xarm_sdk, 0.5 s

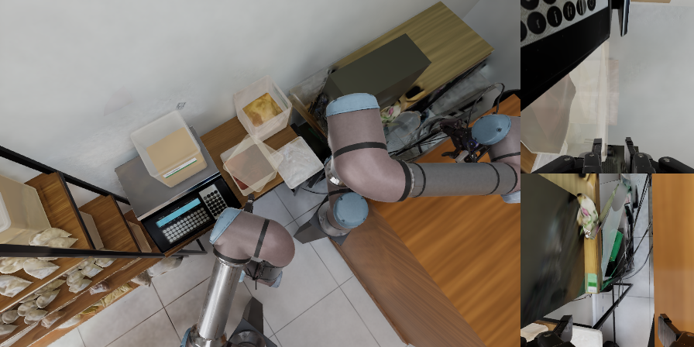R -116 -682 375, 39 -7 -92, -85 36 -38, 88. L 327 -157 174, 42 -91 -4, 2 -3 100, 26. Camera 161 5 1268, 17 -23 -96, -80 -60 0
right.set_servo_cartesian([-116.1, -681.5, 375.4, -157.3, 4.4, -110.8])
right.set_gripper_position(850)
left.set_servo_cartesian([327.0, -157.1, 173.7, 92.3, 0.5, 24.7])
left.set_gripper_position(257)

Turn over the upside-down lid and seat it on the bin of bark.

right.set_servo_cartesian([-130.6, -682.8, 376.7, -156.9, 5.1, -112.7])
left.set_servo_cartesian([317.4, -164.6, 164.2, 91.2, 0.3, 22.9])
left.set_gripper_position(256)
